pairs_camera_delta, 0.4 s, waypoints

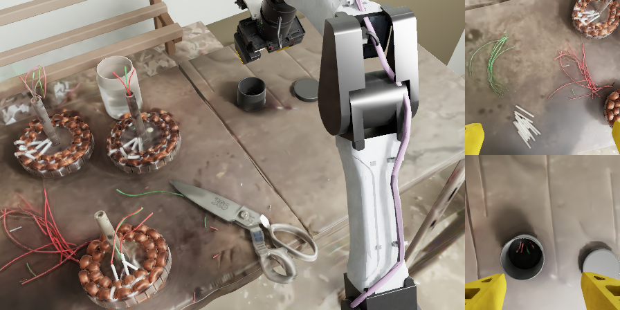R 60 -199 890, -11 26 96, 90 -39 21, 55. L -407 20 485, -15 19 97, 95 -25 19, 94. Camera 702, 1 -62 -78

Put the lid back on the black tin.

R: position x=+104 y=+24 z=+66 rotation rx=+3.9 ry=+8.4 rz=+18.1 grip=+31 | L: position x=+0 y=+0 z=+0
